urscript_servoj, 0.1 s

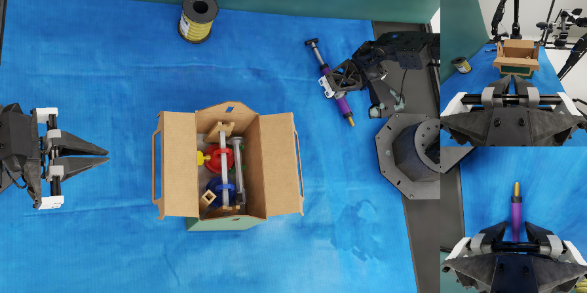R joints -45 0 54 0 38 -155, 166 -309 16, -2 -2 -100, -34 94 -1, 43. L joints -58 -40 79 95 62 -128, -50 227 191, 11 -97 -24, -99 -11 0, 1. Camera -249 189 892, 29 -22 -93, -5 -98 21
servoj([-0.7915, -0.0020, 0.9389, -0.0045, 0.6596, -2.7061]) # right
rq_move(59) # right
servoj([-1.0202, -0.6903, 1.3838, 1.6604, 1.0801, -2.2333]) # left
rq_move(250) # left

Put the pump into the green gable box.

servoj([-0.7947, 0.0044, 0.9324, -0.0046, 0.6483, -2.7010]) # right
rq_move(56) # right
rq_move(246) # left
